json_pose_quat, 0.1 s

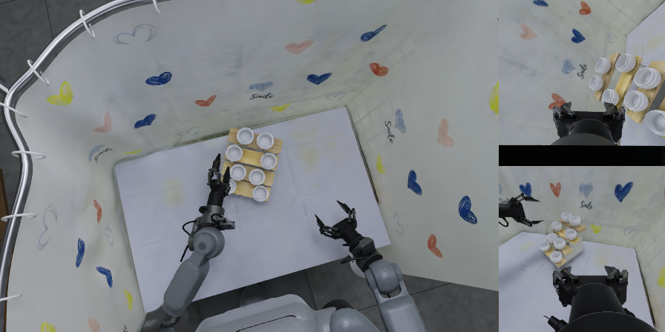R 290 -334 222, 77 21 -60, 26 -97 0, 89. L 532 -39 267, 87 -41 -28, -38 -19 -91, 89. Camera 245 -47 1587, 19 -5 -98, -27 -96 0
{"right": {"position": [0.290, -0.334, 0.222], "rotation": [0.059, -0.887, -0.118, -0.443], "gripper": 0.089}, "left": {"position": [0.532, -0.039, 0.267], "rotation": [0.234, -0.536, 0.593, -0.554], "gripper": 0.089}}

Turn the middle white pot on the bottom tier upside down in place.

{"left": {"position": [0.542, -0.068, 0.285], "rotation": [0.257, -0.488, 0.649, -0.523]}}
